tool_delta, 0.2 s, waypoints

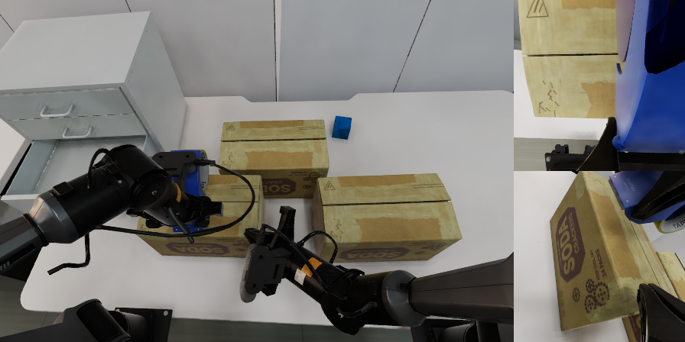R -48 521 187, -67 44 61, 26 -62 74, 0. L -169 495 211, 0 99 15, 100 1 -2, 58. Camera 705, -6 84 53, 100 8 0

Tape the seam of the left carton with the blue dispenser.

R503505503496500499500 L505476495492500536459
